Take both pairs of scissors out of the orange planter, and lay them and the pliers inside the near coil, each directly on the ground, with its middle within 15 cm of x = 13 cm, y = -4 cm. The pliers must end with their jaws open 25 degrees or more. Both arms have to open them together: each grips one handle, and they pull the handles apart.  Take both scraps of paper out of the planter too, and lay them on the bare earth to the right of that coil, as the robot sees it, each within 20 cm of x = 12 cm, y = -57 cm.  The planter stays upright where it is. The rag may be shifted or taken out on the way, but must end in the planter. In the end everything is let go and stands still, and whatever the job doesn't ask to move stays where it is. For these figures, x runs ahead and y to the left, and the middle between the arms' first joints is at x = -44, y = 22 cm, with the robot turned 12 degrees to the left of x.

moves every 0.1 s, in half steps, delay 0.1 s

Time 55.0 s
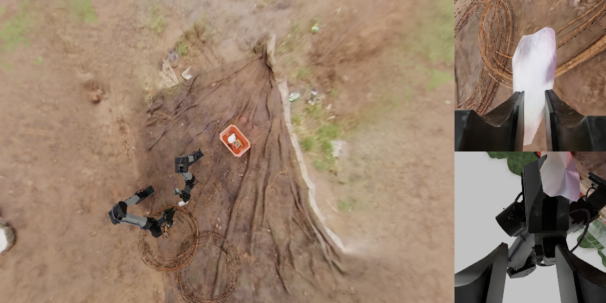C577 R382811184580534550442565549041 L395824195445521419451571551015

L495468493490502502490
L499484494
L499490494
L502492494
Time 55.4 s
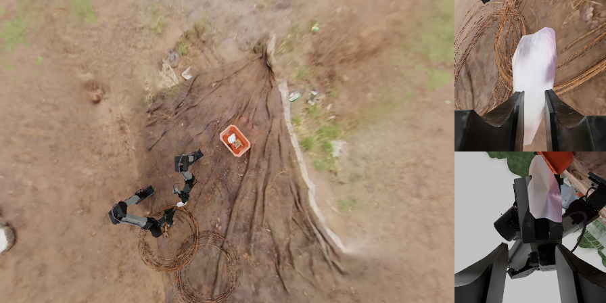C577 R382811184580534550442565549041 L394819194444515419452574547015

L502494494
L501496496
hold
hold
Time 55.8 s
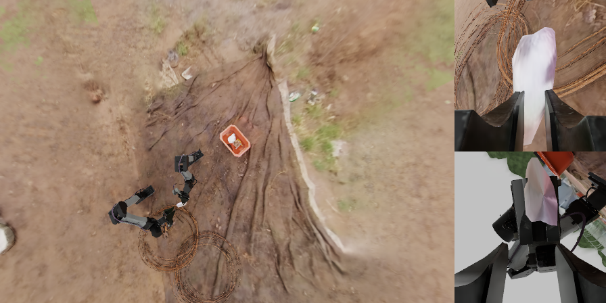C577 R382811184580534550442565549041 L394818194444514418451574547015

hold
hold
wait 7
R521498496502508494500
R541492494502518488500
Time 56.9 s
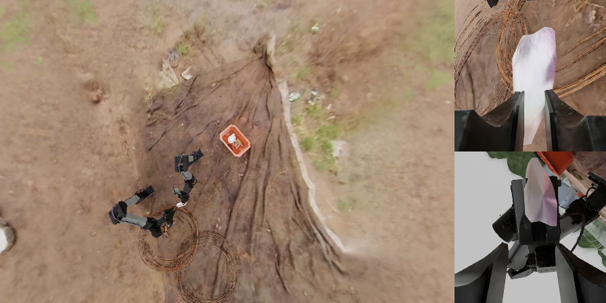C577 R382811184580534550442565549041 L394818194444514418451574547015

R551502507507524485500
R553516520511528486500
R546524522512524492500
R541530515509522495500
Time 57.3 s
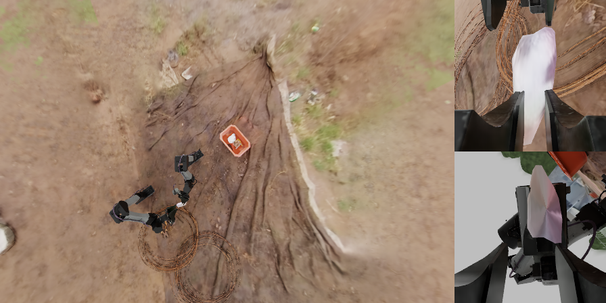C577 R387813189584529546447564555041 L394818194444514419451573547015

R534528509505516497500
R528528507501512498500
R519520502500508500500
R510516498500508500500
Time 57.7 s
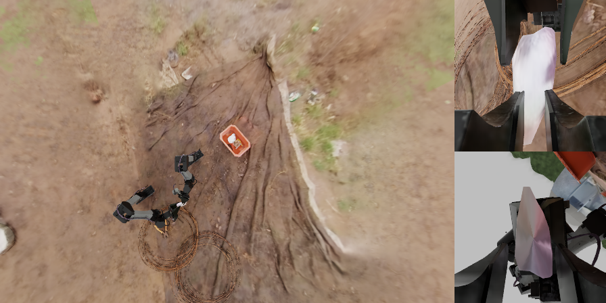C577 R391817193585527545449562559041 L394818194444515419451573547015

R505512494498508499500
R505510494498508499500
R505512494498508499500
R505512494500508500500
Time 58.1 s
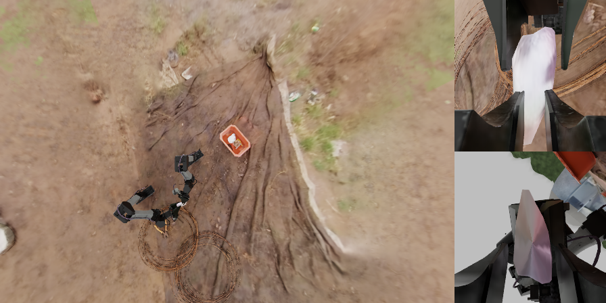C577 R392817193585527545449562559041 L394818194444515419451573547015

R504512495500508500500
R502514494500508500500
R501512496500506500460
R503506497498504499460
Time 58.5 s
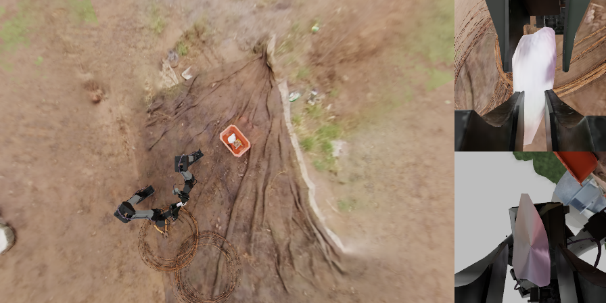C577 R392818193586528543450562561032 L394818194444515419451573547015

R503500497498502499477
R501498498497500497482 L501496498
R501498498497500497482
R501498498497500497482
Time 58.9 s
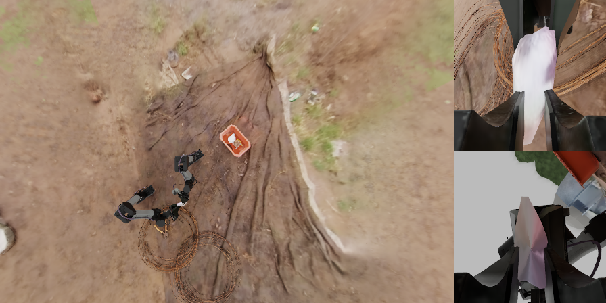C577 R392819193586527542450561561019 L394818194444515419451573548015

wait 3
L501498498498500499523
L501498498498500499523
L501498498498500499520
hold
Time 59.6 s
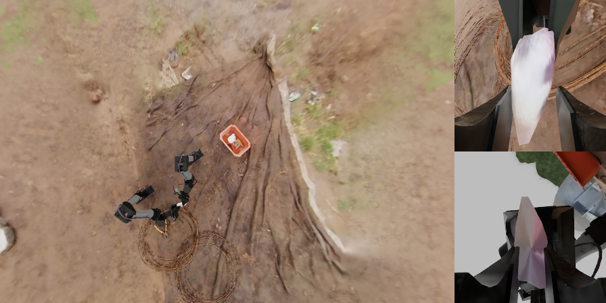C577 R393819192587527541452563561019 L394818194444515419451573547037

R499502502 L510498516
R497504503 L520496529
R499504502 L544494554500496500500
L562508579506496502500
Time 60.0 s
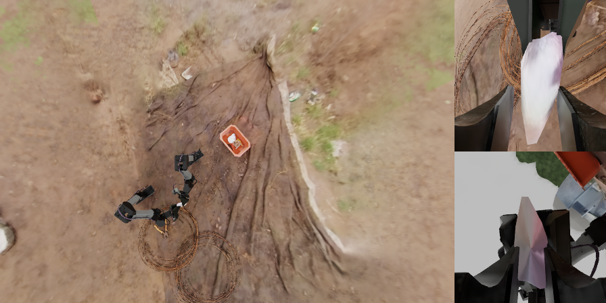C577 R393818192587527541452563561019 L395815195444513418451574545038

R494506485496502502490 L604520566515480510500
R491510467490506502490 L630530546523468516500
R484516431479516504490 L651548527533456526500
R478520400469522506490 L659562520542450537500
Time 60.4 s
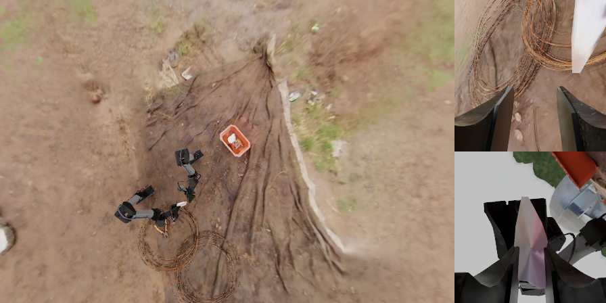C577 R392819192587528541452565558019 L415811201457511410443574536038

R473522358455532505490 L663560518541444541500
R471518335443536503490 L670550516539440544500
R465518320433538503490 L673558531538434546500
R460522314429540505490 L674568545538432551500
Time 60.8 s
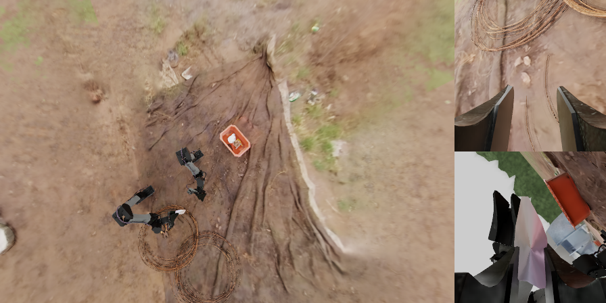C577 R387824171591535519460576551019 L442811202483516403425561524038

R449528315430540510490 L670578563536430554500
R439534315431540516490 L667576573533430555500
R424534318432538520490 L659572590530430555500
R415528319433538523490 L654568599524430556500
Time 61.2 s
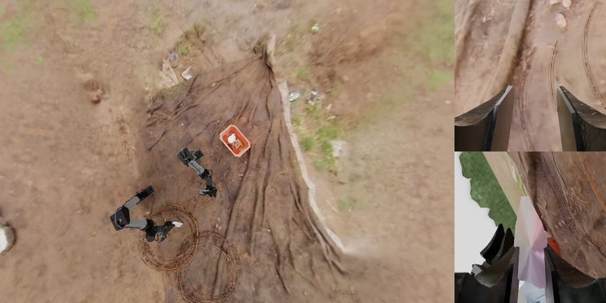C577 R379829144590541488464588531019 L471813210514525404411545499038

R400524324433536528490 L644562614522428556500
R391520330435536533490 L637560623519428556500
R377514337440534536490 L624554633516428557500
R369514341442534540490 L615548641512428556500
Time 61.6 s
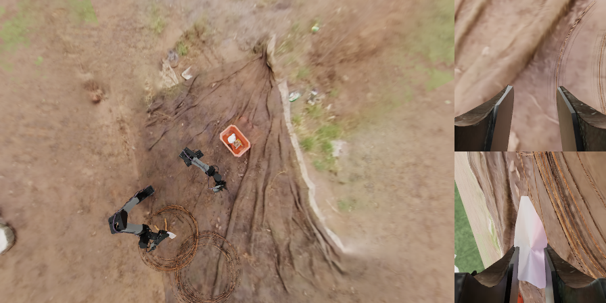C577 R363834120580545460456589512019 L497813225542535416410529467038

R358514347445534543490 L602546651509428556500
R353516354448534545490 L591546658506428556500
R345514364451534548490 L579546666503426557511
R338506369453532549490 L568548670502426555511
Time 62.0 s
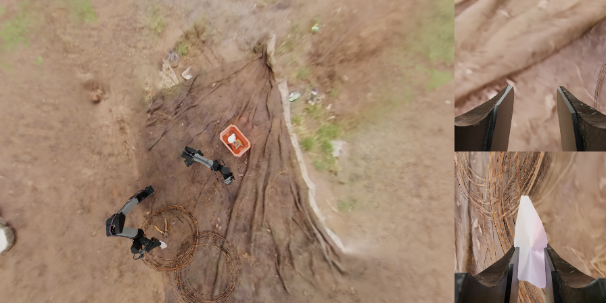C577 R342839100562548438440580501019 L516810248563543435424515437040

R328498379456532552490 L553554676497426554513
R320492388459532554490 L542558680496426553506
R311490406465532556490 L527562683493424551510
R305490420471532559490 L517560683491424549506
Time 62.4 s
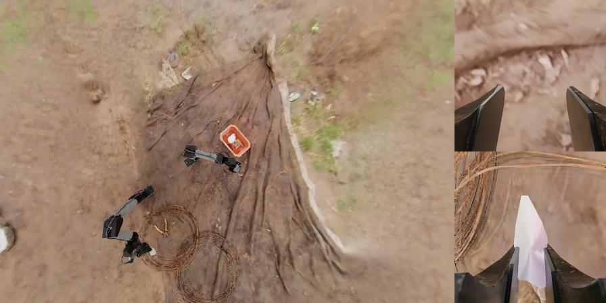C577 R314843084536549421420560501019 L530808279576554463456502410056

R301490432475532560490 L503562677489426545510
R296492441479532561490 L497560672488428544506
R295492448482532560490 L483562664487432541509
R294492452485532560490 L476564658486434540505
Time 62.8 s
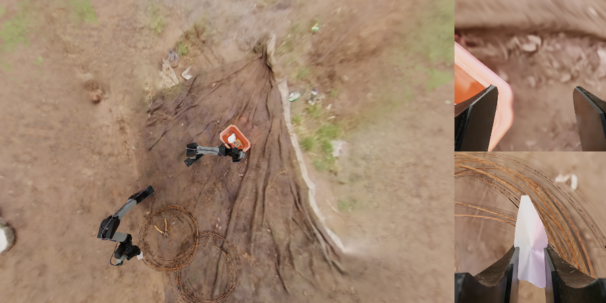C577 R289845078514550414408539508019 L534809303578561486486494401067

R293490454485532560490 L464564646485438537508
R293488454484532561490 L459564639485440534505
R325518459486528553490 L454564627486442533507
R358550465485522544490 L451562618486446530500
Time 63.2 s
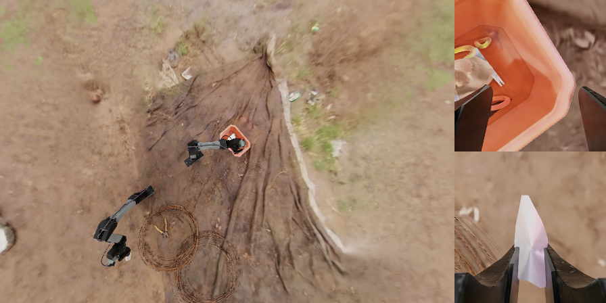C577 R260849073488548413403514521019 L532811327573568506517489402076

R412570475486514530490 L451560609487450528500
R447572480486510520490 L450560604486452527500
R463540475484508513490 L452558595487456526500
R465508467478506511490 L452558585487458526500
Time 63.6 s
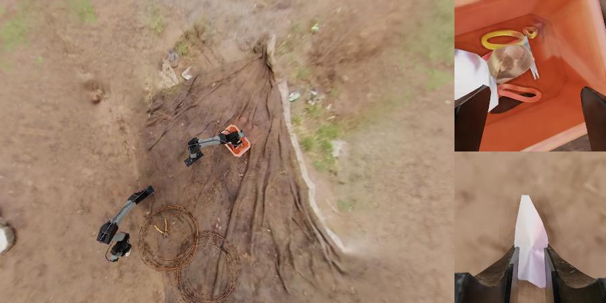C577 R250866073479547414403502525019 L527812344566572520540487409079

R469510475485506509490 L454558576487462523500
R473520486491506505490 L456556570487464523500
R475518493495508503490 L458556561487468523500
R476516498499508502490 L460554555488470521500
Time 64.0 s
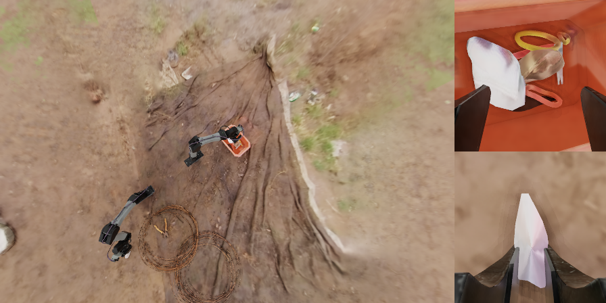C577 R249868070478540411403501525019 L524814356560575528555487418079

R478516502502508501490 L462554544488474521500
R478516502502508501490 L464554538489478520500
R478512502502508501522 L469552526489484520500
R478514502502508501522 L472550516491488518500
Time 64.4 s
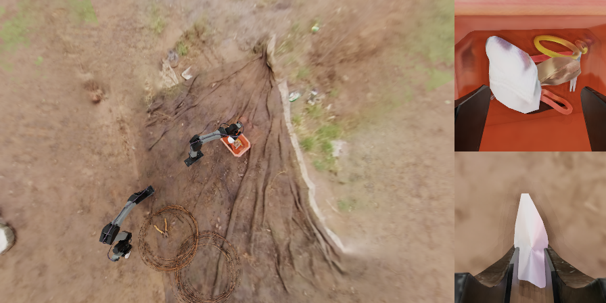C577 R248868069477539411403501525020 L521814363555577532563487424079

R479512504502506501519 L475550508491490518500
R483498502 L477548507490492515500
R487490497 L478548505490492515500
R493490497 L478548505490492515500
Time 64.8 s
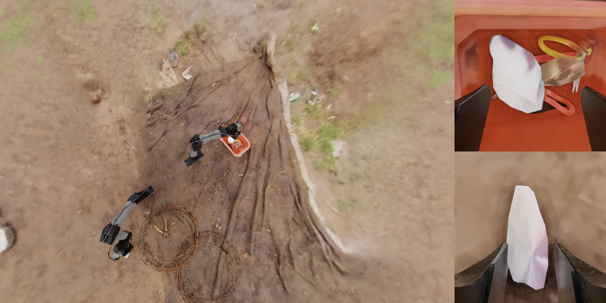C577 R246871070475540412404500527039 L521815363554578533565487425079

R499490494 L479544504492494514500
R504494495 L485528503494496511500
R504494498 L492510501
R504494498
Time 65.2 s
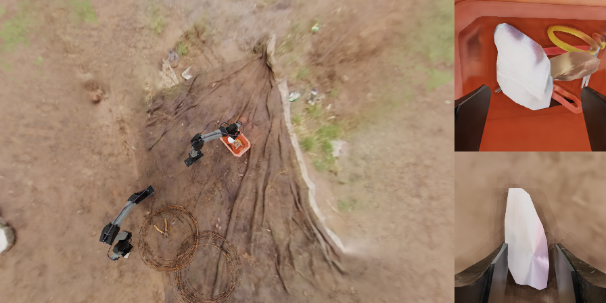C577 R245871070474540412404500528039 L518821364548582531568488427079

R504494498
R504494498
R504494498
R504494498
R504496498
R504496498
R504496498
R503496497
R501496498
R501496498
R501496498
R501496498
R501496498
R501496498
R501496498
R500496500
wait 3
R503490515 L507508503504502495500
R509484530 L515516504505506491500
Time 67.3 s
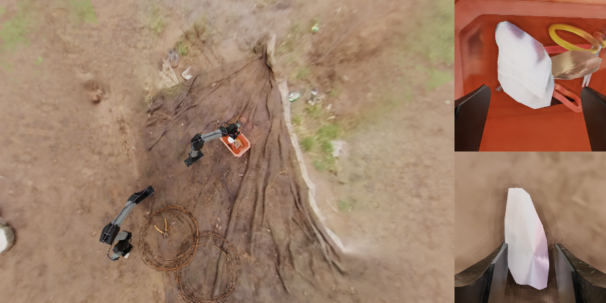C577 R245871070474540412404499528039 L518821364547582531568488428079

R514458550 L516540505506508487500
R516428554 L512566502504512488500
R512388530492500501500 L503592497502514491500
R509362505487500503500 L505600497502516488500
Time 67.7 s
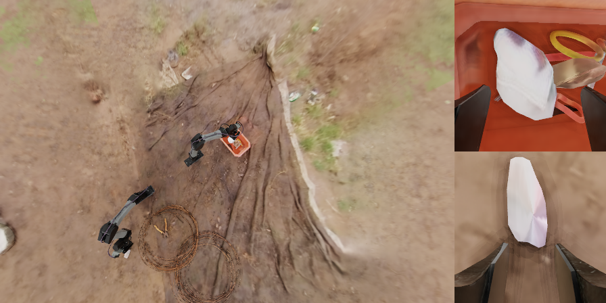C577 R248866079475544414404499528039 L519826365550580532567488427079

R532382490492494501500 L504602495501516493500
R556422494501490498500 L501602493499512494500
R581484501510484498500 L503580493499510494500
R597522504514482496500 L502564491499508494500
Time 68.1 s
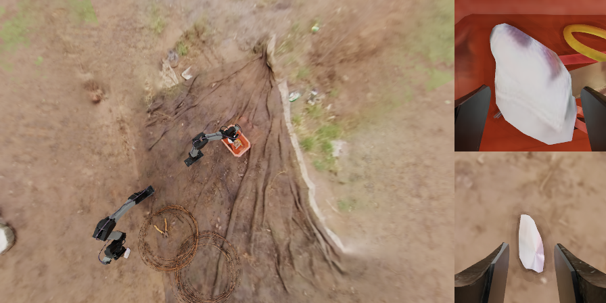C577 R250843075476533409403499526039 L517842365551581530565487425079

R589534505514482496500 L502548491501508496500
R574528503511486496500 L502542491500508497500
R557522502507490498500 L498540490498508499500
R550516502506490499500 L496540489498508499500
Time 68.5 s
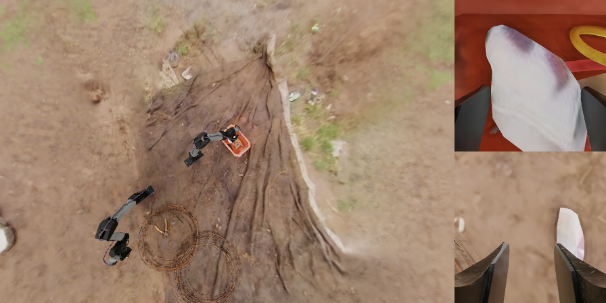C577 R263844074484538409401499517039 L518848365552580530565487425079

R534514502504494498500 L493538487497508500500
R520514504 L491538485497508500500
R511514506 L490540484496508502500
R508514506 L488540483496508502500
